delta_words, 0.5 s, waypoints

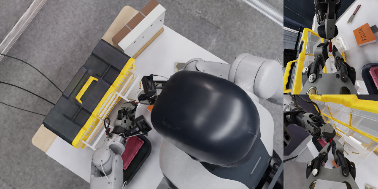R -3 1340 187, -84 43 -34, -21 33 92, 4. L -35 1355 173, 36 36 86, 47 73 -50, 10. Camera 1601, 0 99 16, 100 0 0

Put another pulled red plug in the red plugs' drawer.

R away 1 tipaway 0 close 4 L left 2 down 1 tipaway 0 close 10
